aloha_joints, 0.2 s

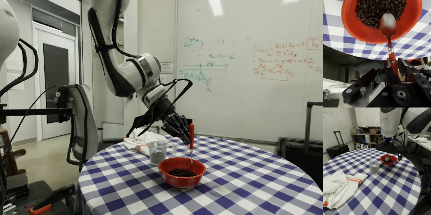R joints 23 17 -19 -133 -63 136 146, 520 -86 146, 15 -67 -72, 99 10 11, 15. Camera 30 -392 306, 75 65 -9, 66 -75 1
[0.409, 0.299, -0.336, -2.330, -1.105, 2.367, 2.541, 0.18]

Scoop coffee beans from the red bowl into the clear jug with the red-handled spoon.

[0.392, 0.260, -0.321, -2.377, -1.056, 2.416, 2.482, 0.00]
